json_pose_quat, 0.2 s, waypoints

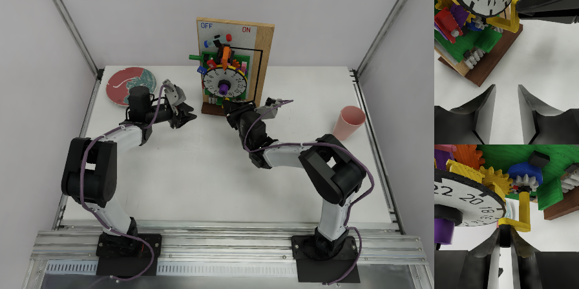R 433 -4 181, 97 20 -12, -4 -37 -93, 15. L 417 123 156, 43 -88 -22, -90 -41 -13, 30. Camera -169 18 962, 49 2 -87, 1 -100 -1
{"right": {"position": [0.433, -0.004, 0.181], "rotation": [0.429, -0.657, 0.358, -0.505], "gripper": 0.015}, "left": {"position": [0.417, 0.123, 0.156], "rotation": [0.295, 0.635, -0.455, 0.550], "gripper": 0.030}}

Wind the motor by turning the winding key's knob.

{"right": {"position": [0.430, 0.012, 0.190], "rotation": [0.440, -0.650, 0.351, -0.511], "gripper": 0.000}}
